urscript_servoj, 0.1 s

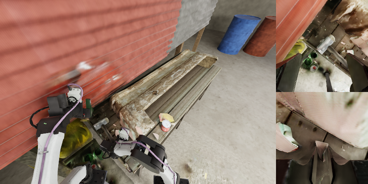R joints 71 119 68 -32 58 80, 239 59 19, 82 -21 -53, -24 -97 0, 19. L joints 16 58 75 -50 14 9, 278 291 323, 85 -1 -53, -2 -100 0, 87. Camera -86 -47 869, 70 5 -71, 8 -100 1
servoj([1.2421, 2.0712, 1.1922, -0.5517, 1.0144, 1.4018]) # right
rq_move(199) # right
servoj([0.2756, 1.0163, 1.3129, -0.8789, 0.2446, 0.1552]) # left
rq_move(0) # left

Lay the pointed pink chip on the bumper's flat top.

servoj([1.2389, 2.0624, 1.1855, -0.5441, 0.9860, 1.4035]) # right
rq_move(222) # right
